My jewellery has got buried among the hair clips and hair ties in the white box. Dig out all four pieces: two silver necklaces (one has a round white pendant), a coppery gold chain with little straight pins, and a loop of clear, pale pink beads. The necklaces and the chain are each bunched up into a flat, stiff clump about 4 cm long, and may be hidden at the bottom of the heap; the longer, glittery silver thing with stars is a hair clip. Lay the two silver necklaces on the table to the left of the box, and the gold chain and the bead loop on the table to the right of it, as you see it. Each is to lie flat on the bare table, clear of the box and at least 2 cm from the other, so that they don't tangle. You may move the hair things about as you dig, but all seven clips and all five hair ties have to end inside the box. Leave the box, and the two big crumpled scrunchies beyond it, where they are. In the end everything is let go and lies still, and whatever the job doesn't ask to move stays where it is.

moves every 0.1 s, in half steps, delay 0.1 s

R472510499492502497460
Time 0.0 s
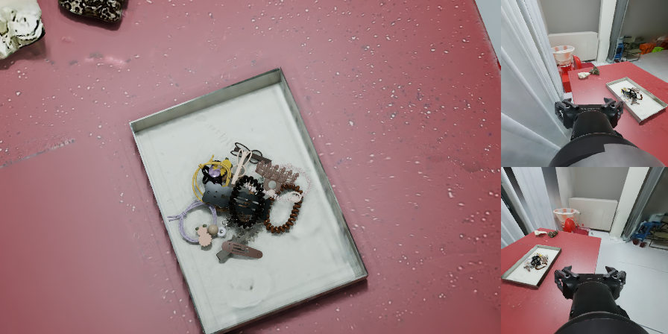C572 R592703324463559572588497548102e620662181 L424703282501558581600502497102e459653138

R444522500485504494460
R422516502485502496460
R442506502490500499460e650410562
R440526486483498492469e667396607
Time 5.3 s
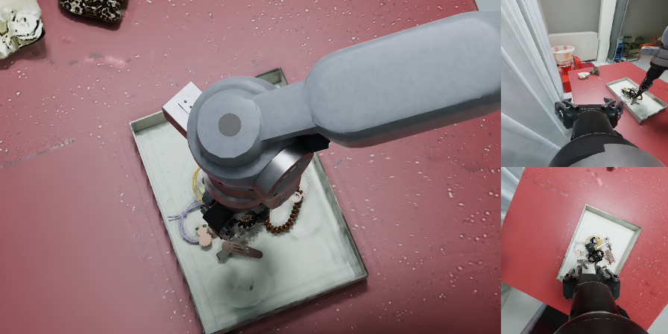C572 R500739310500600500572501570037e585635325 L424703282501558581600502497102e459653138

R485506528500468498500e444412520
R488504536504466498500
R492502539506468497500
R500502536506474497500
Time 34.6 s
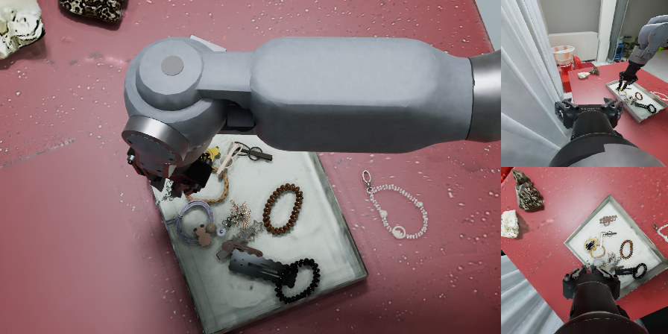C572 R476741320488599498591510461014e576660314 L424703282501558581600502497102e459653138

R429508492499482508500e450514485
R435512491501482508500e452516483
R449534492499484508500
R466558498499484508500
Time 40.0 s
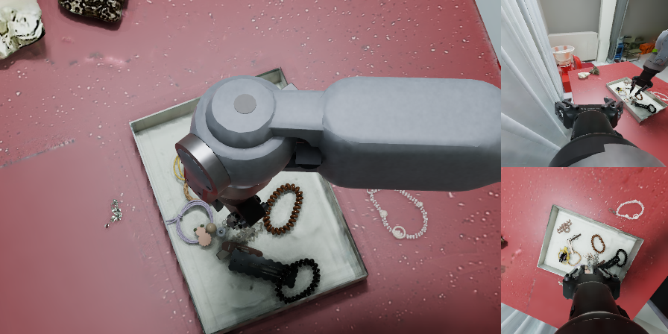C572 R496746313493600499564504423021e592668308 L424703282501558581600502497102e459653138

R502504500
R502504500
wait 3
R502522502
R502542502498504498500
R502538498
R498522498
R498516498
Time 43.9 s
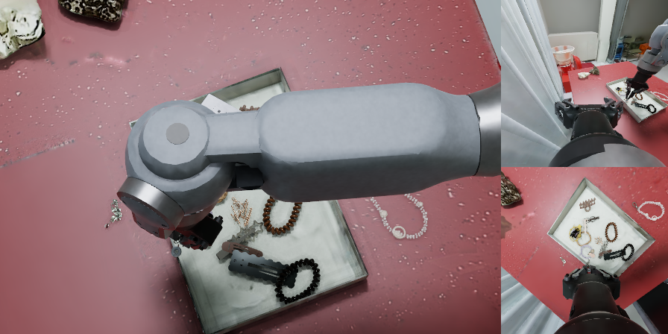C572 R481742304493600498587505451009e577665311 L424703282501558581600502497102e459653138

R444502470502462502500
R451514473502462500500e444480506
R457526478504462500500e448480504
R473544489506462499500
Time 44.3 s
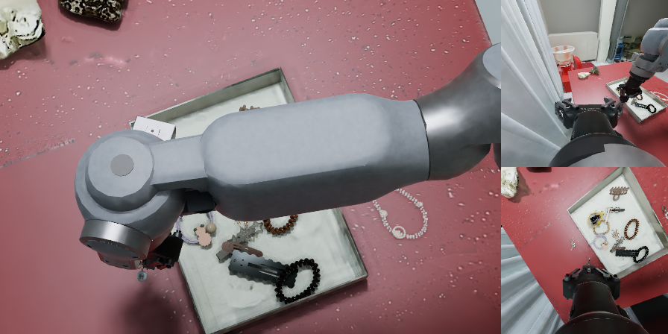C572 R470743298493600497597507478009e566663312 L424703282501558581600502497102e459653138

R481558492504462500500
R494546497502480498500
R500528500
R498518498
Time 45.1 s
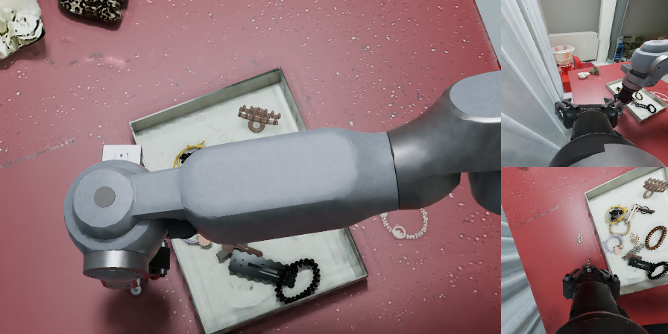C572 R467755296493600498600507498015e562668307 L424703282501558581600502497102e459653138

hold
hold
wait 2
R502482500
R504464500
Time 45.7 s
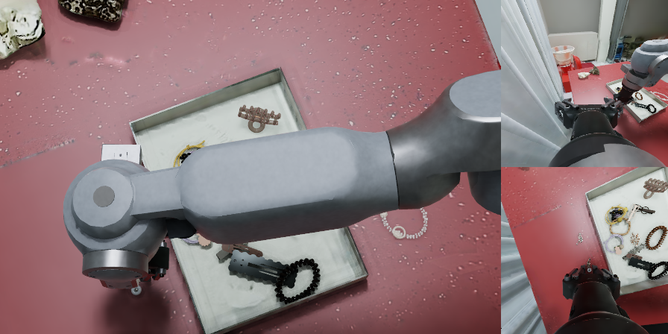C572 R467754296493600498600507498020e562667307 L424703282501558581600502497102e459653138

R497440492
R496428482e495458531
R493452487e495464525
R496482502
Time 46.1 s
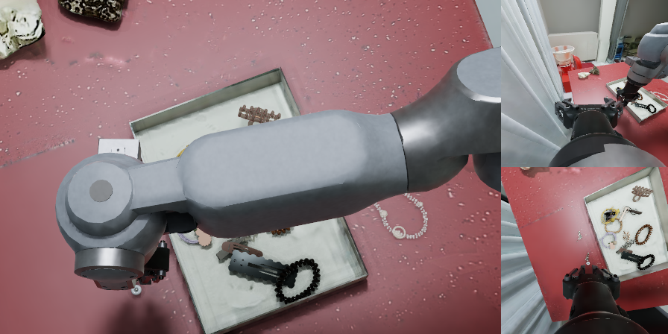C572 R468744294494600497600506498020e562663311 L424703282501558581600502497102e459653138

hold
R498498498
R496496498
R496496500
R498498500
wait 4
R524498517500496498514
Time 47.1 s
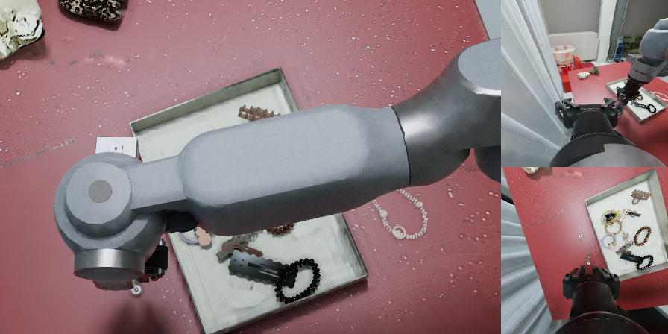C572 R467743294493600498600507498020e563661312 L424703282501558581600502497102e459653138

R548498533502492496514
R557500542502492496509
R556500538502490498500
R559498542502490498500e551468525
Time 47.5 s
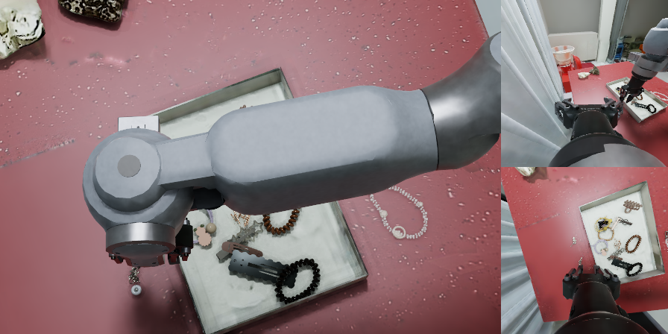C572 R476743300495600498600505504033e569659314 L424703282501558581600502497102e459653138

R556498538502490496500e547466523
R559498542504490496500
R558500536502490496500
R554502534502492498500
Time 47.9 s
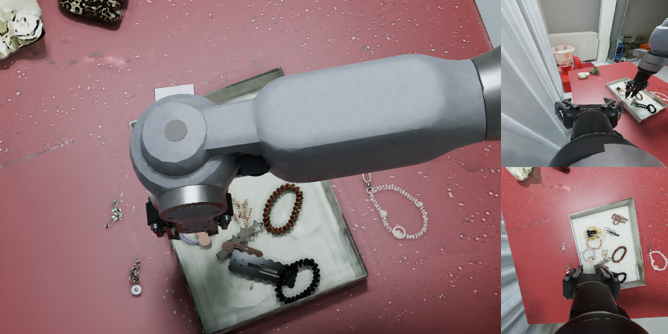C572 R488742308497600499599503512033e579654318 L424703282501558581600502497102e459653138

R533500523
R526508517500496498500
R524512516500494498500e511482507
R526514519502496496500e511480509
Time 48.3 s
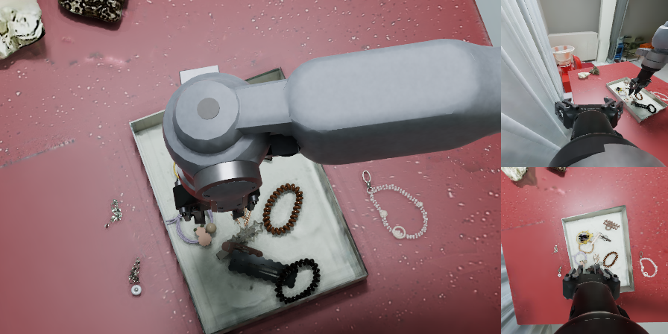C572 R494743312498600499599502516033e585652319 L424703282501558581600502497102e459653138

R524512517
R517510512502498498500
R515510512
R511508509500498500500
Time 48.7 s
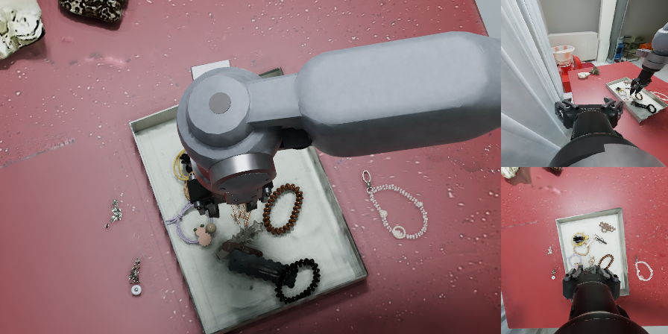C572 R498745314499600499598501518033e587650320 L424703282501558581600502497102e459653138

R513508511
R513508511502498498500
R513508509e501488506
R509506507e501488506
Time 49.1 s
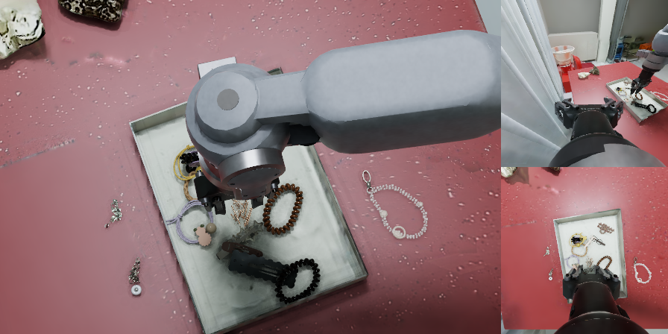C572 R500746316499600500598501520033e589649320 L424703282501558581600502497102e459653138

R507502507
R504502504
R504502502
R504502502
hold
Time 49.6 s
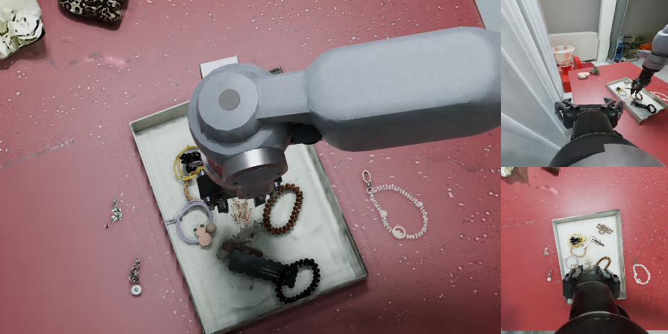C572 R500746316500600500598500520033e589648320 L424703282501558581600502497102e459653138

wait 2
R500510502500510500500
R500520502500520500500
R498526498498524500500
R496526496498524500500
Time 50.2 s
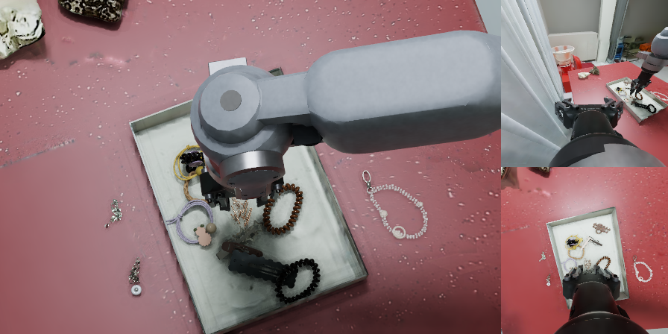C572 R501749317500600500599500510033e589650320 L424703282501558581600502497102e459653138

R496522496500514500500
R495518494
R496516496
R498518498
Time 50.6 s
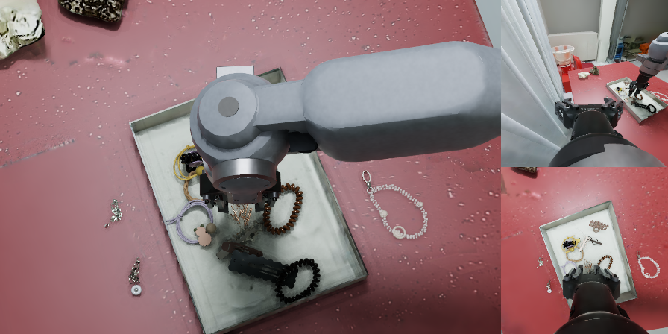C572 R501753317500600500600500501033e588653318 L424703282501558581600502497102e459653138

R500512498500500500494
R500506496500500500494e501512494
R500504496500500500488e501512494
R498504496498500500488
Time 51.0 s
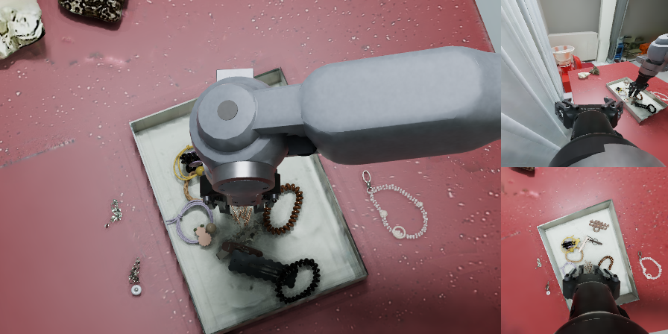C572 R501754317501600500600499501028e588654318 L424703282501558581600502497102e459653138

R498504496498498500488
R498504496500498500488
R498504496500500500494
R498504496500500500494
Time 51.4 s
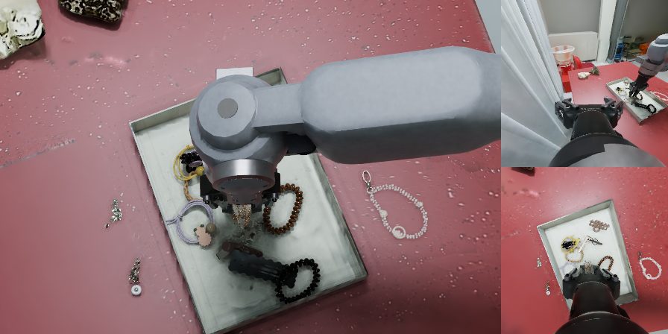C572 R501754317501600500600499501024e588654317 L424703282501558581600502497102e459653138

R498490496500500500494
R498478496500500502504
R498440496
R498410500
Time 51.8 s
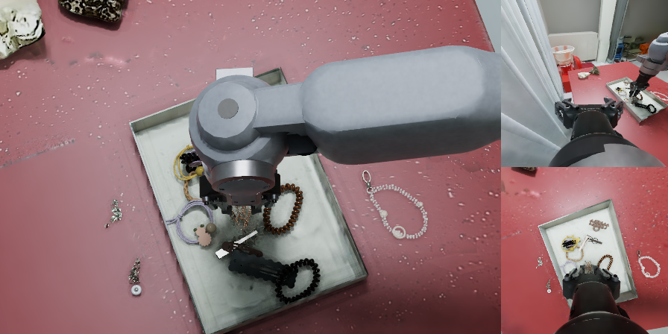C572 R501751316501600500600499501024e588653318 L424703282501558581600502497102e459653138

R492436503
R494478503
hold
hold
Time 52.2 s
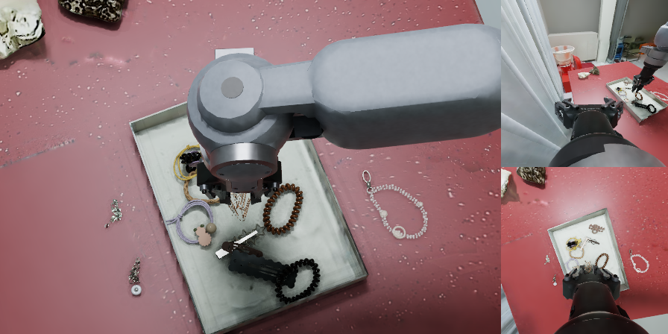C572 R500742317500600500600500501024e591649320 L424703282501558581600502497102e459653138

hold
R522498518500496500500
R546498537
R555498546500496498500
R553498544
R553498546500496500500
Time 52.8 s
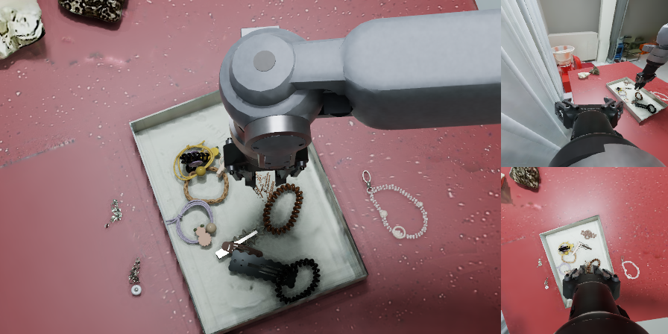C572 R510742324500600499600500506024e599646319 L424703282501558581600502497102e459653138

R556498548500496500500
R553498546502496500500
R556500548502496500500
R555500546500496500500
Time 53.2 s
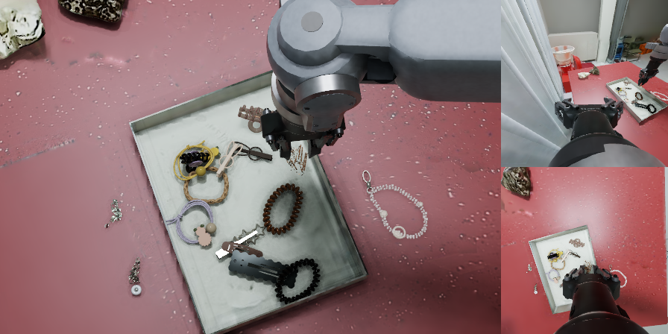C572 R520742332500600499600500509024e606643318 L424703282501558581600502497102e459653138

R556504548500496500500
R556508550502496500500
R555510546502496498500
R540532534500496498500
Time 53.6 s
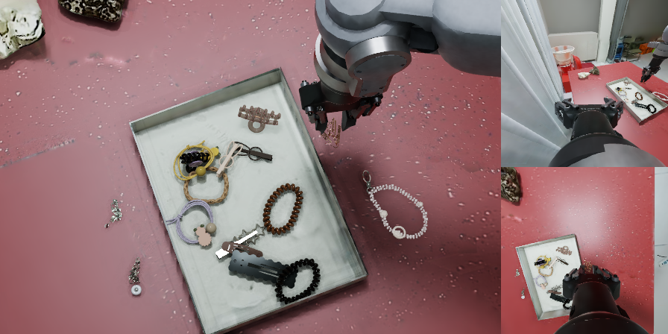C572 R531743341500600499599500513024e613641316 L424703282501558581600502497102e459653138

R529556525500496500500
R521550512
R510530503
R500518502
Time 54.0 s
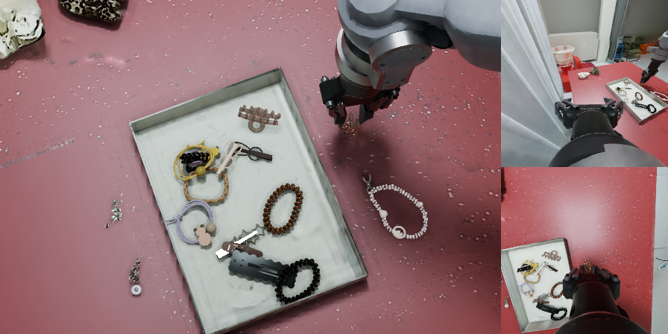C572 R536751345500600499599500515024e615642315 L424703282501558581600502497102e459653138

R500518498
R500520500
R498512500500498500514
R500504500500498500512
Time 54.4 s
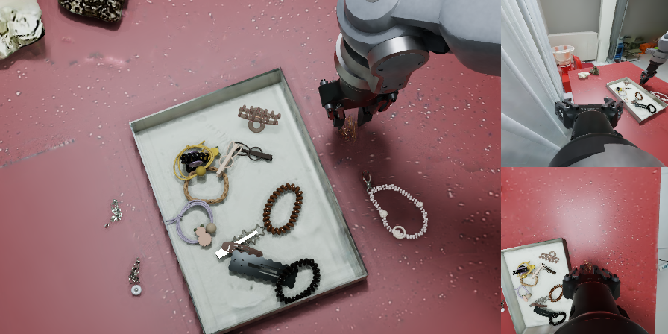C572 R536754345500600499599500515025e614644315 L424703282501558581600502497102e459653138

R500500500502500500509
hold
hold
hold
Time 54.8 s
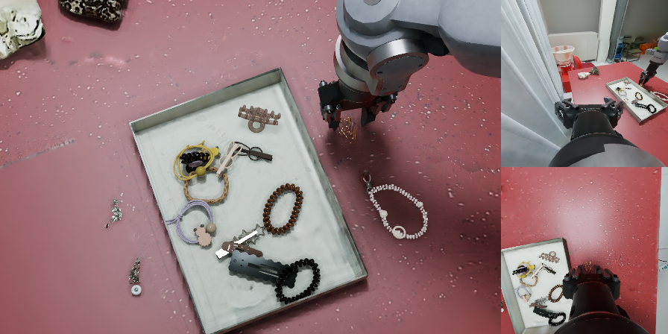C572 R536754345500600500599500515035e614644315 L424703282501558581600502497102e459653138

hold
R500480500
R500458500
R494430503
R492416501
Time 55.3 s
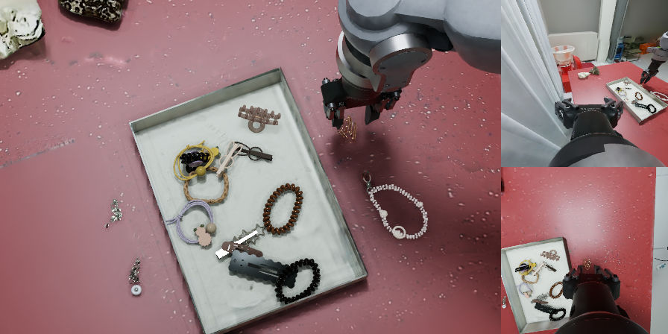C572 R537749345501600499599499515035e615642315 L424703282501558581600502497102e459653138

R482420480500500502540
R475432458500500502540
R470442443500498502540
R469446439502498502524
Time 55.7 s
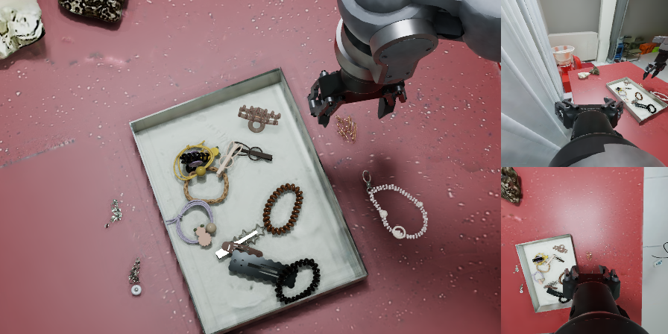C572 R534735339501600499599499515071e618636316 L424703282501558581600502497102e459653138

R480468462500498502513e499480506
R491488487500498502505e498484504
R500496502
hold
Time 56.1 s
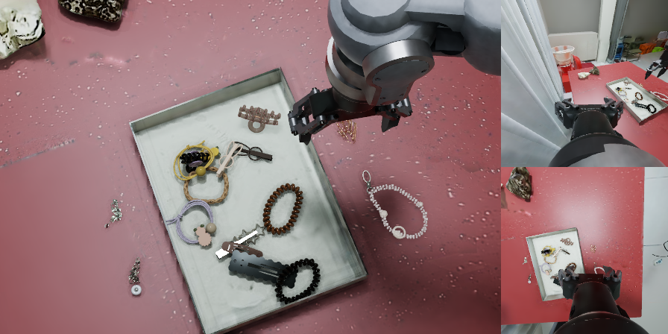C572 R531730333501600499599499516089e618634316 L424703282501558581600502497102e459653138

hold
hold
hold
hold
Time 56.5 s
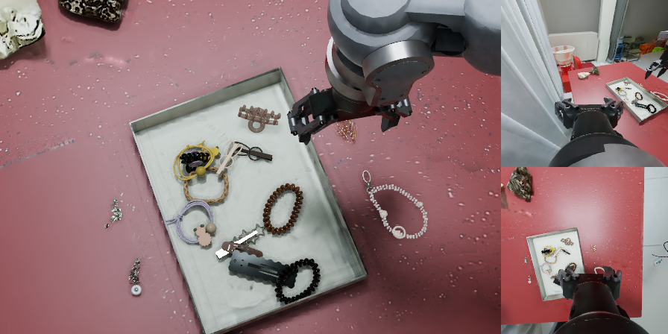C572 R531730333501600500599499516089e618633316 L424703282501558581600502497102e459653138

hold
hold
hold
hold
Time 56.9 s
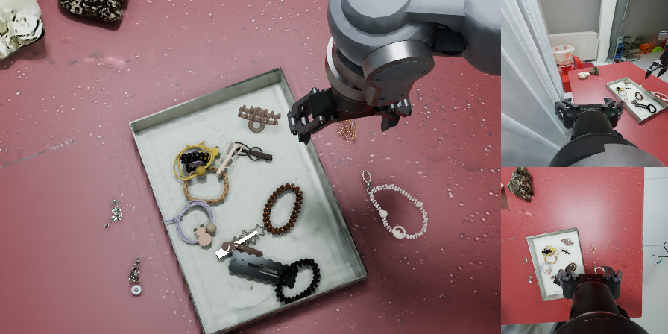C572 R531730333500600500599500516089e618633316 L424703282501558581600502497102e459653138

hold
hold
hold
hold
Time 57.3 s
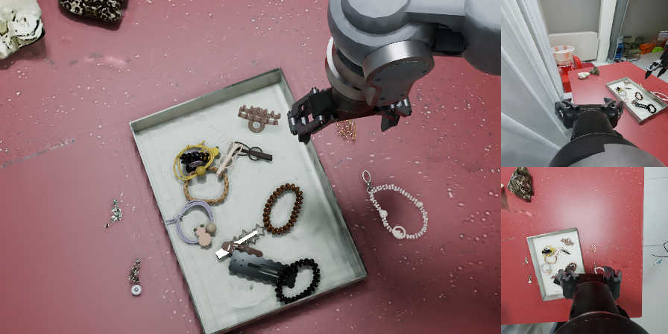C572 R531730333500600500599500516089e618633316 L424703282501558581600502497102e459653138

done
